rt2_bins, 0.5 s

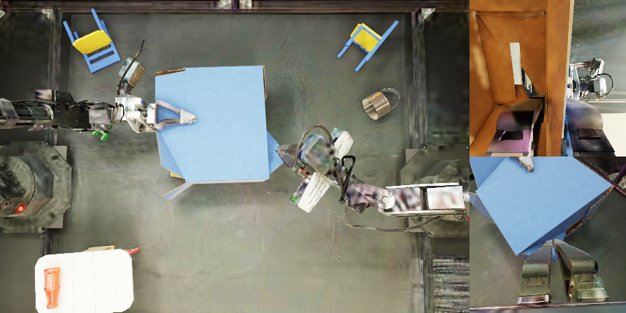R 68 -90 156, 43 69 -58, 85 -53 0, 0. L 134 86 143, 2 -100 0, 1 0 100, 3. Camera -11 -10 848, 10 1 -99, 1 -100 -1

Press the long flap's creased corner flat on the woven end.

0 114 123 100 129 130 129 255 128 128 128 128 128 128 255
